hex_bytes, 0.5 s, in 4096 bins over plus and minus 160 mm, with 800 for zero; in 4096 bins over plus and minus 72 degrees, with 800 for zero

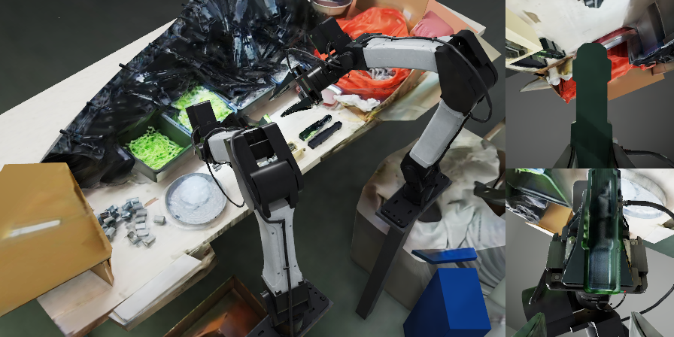R 75 900 879, -82 44 -37, 56 42 -72, 44. L 27 972 868, 61 40 68, -57 -37 73, 18. Camera 1083, 1 79 61, 100 -1 0

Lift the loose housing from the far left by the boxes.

80A7D096180B7F88038D1800800800800800800EFE
